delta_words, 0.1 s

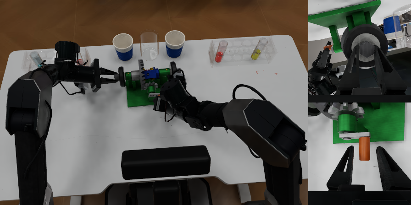R 15 750 406, -41 71 58, 89 44 9, 34. L -150 741 499, 84 49 23, -13 -23 97, 20. Camera 819, -1 88 47, 100 1 0

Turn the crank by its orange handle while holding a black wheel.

R away 1 tipaway 0 close 3 L right 7 near 3 cw 1 close 20
